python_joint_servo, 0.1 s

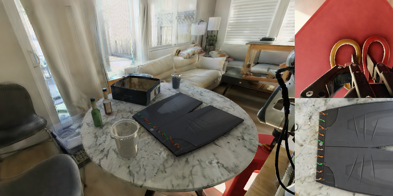R joints -66 69 -4 -99 21 168 -86, 165 -539 -246, 0 1 -100, 5 100 1, 21. Camera 112 516 515, 72 -53 -45, -61 -79 -3
arm.servo_j([-1.157, 1.212, -0.068, -1.730, 0.364, 2.925, -1.500])
arm.gripper.move(0.021)

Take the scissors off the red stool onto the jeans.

arm.servo_j([-1.150, 1.198, -0.072, -1.743, 0.364, 2.925, -1.497])
arm.gripper.move(0.000)
